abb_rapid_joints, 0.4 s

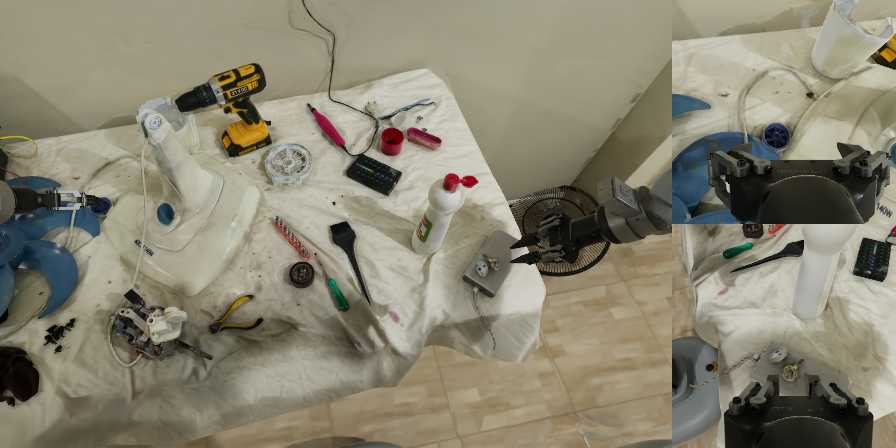R joints -78 -21 17 98 59 -4 -55, 399 -383 87, 22 52 -83, 92 -38 0, 29. L joints 129 49 -36 -53 -125 24 42, 687 454 94, 50 -30 -81, -29 -94 17, 102. Camera 95 33 846, 50 -10 -86, -19 -98 0
T_ROB_R: MoveAbsJ [-78.1,-21.1,17.3,98.1,58.8,-3.6,-54.6], vmax, fine, tool0;
T_ROB_R: g_MoveTo 28.8;
T_ROB_L: MoveAbsJ [128.9,48.7,-36.1,-52.5,-124.7,24.5,41.6], vmax, fine, tool0;
T_ROB_L: g_MoveTo 101.8;

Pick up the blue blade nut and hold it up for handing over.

T_ROB_R: g_MoveTo 28.9;
T_ROB_L: MoveAbsJ [131.9,61.9,-26.3,-50.4,-137.2,30.9,32.1], vmax, fine, tool0;
